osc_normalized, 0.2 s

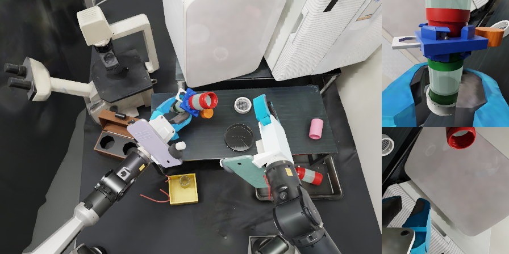R 355 -243 350, 94 1 -34, 25 66 71, 28. L 426 -38 237, 76 -63 -16, -58 -54 -61, 33. Camera 57 -44 910, 40 -2 -92, -5 -100 0

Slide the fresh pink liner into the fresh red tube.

[-0.023, -0.125, -0.084, -0.112, 0.110, -0.017, 0.56, -0.062, 0.147, 0.006, 0.056, 0.135, 0.082, 1.00]
